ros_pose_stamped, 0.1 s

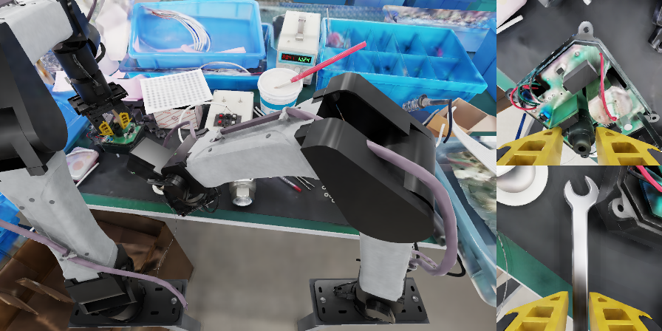R 212 120 47, 37 13 -92, 50 -86 8, 13. L 346 307 140, -6 -2 -100, 68 -74 -3, 22. Camera -76 0 566, 59 0 -81, -1 -100 0
right_pose: {position: {x: 0.2116, y: 0.1202, z: 0.0466}, orientation: {x: -0.944, y: -0.263, z: -0.200, w: 0.011}}
right_gripper: {position: 0.0129}
left_pose: {position: {x: 0.3459, y: 0.3073, z: 0.1398}, orientation: {x: -0.931, y: -0.363, z: 0.029, w: 0.002}}
left_gripper: {position: 0.0218}

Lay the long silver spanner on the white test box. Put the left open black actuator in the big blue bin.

right_pose: {position: {x: 0.2222, y: 0.1309, z: 0.0998}, orientation: {x: -0.937, y: -0.264, z: -0.223, w: 0.042}}
right_gripper: {position: 0.0000}
left_pose: {position: {x: 0.3444, y: 0.3292, z: 0.1883}, orientation: {x: -0.936, y: -0.351, z: -0.010, w: 0.004}}
left_gripper: {position: 0.0000}
